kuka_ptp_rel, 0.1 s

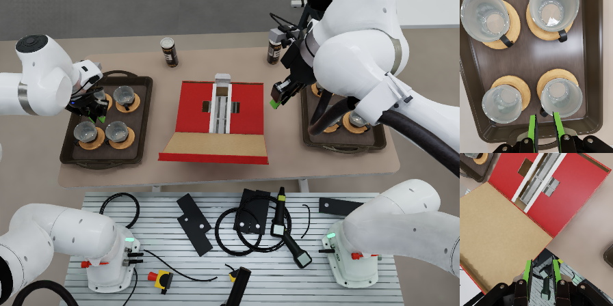R joints 26 -42 4 -136 22 106 -6, 293 -150 311, -2 36 -93, 53 -79 -31, 31. L joints -12 -32 12 -152 7 122 -2, 375 417 140, 1 0 -100, -5 -100 0, 24. Camera -151 -9 959, 42 0 -91, -4 -100 -1

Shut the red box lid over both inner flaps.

R: PTP_REL {A1 1.50, A2 -1.00, A3 0.70, A4 -0.11, A5 -0.03, A6 0.19, A7 -2.12}
R: GRIP(30.3)
L: PTP_REL {A1 0.00, A2 -0.49, A3 -0.19, A4 1.23, A5 -0.15, A6 -1.69, A7 0.00}
L: GRIP(23.8)
